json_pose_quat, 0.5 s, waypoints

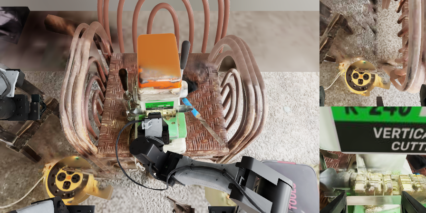R 307 -5 557, 96 6 -28, 7 -100 4, 55. L 276 359 708, 49 1 -87, 2 -100 -1, 98. Camera -26 -34 1268, 48 1 -88, 1 -100 0
{"right": {"position": [0.307, -0.005, 0.557], "rotation": [0.007, -0.797, -0.041, -0.602], "gripper": 0.055}, "left": {"position": [0.276, 0.359, 0.708], "rotation": [0.005, -0.968, -0.007, -0.252], "gripper": 0.098}}

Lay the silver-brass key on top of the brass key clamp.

{"right": {"position": [0.308, -0.006, 0.567], "rotation": [0.014, -0.792, -0.029, -0.609], "gripper": 0.048}}
